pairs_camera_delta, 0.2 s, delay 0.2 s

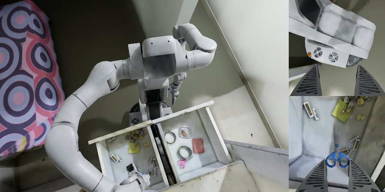R -13 496 803, 10 44 89, 88 -46 13, 70. L 249 36 1351, -9 59 80, -43 -75 50, 119. Base. Camera 1055, 0 -23 -97

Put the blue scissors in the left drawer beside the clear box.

R: position x=+33 y=-44 z=-21 rotation rx=+0.7 ry=-1.7 rz=-5.9 grip=-40 | L: position x=+0 y=+0 z=+0 rotation rx=+0.0 ry=+0.0 rz=+0.1 | base forward=+0 left=+0 turn_left=+0.0
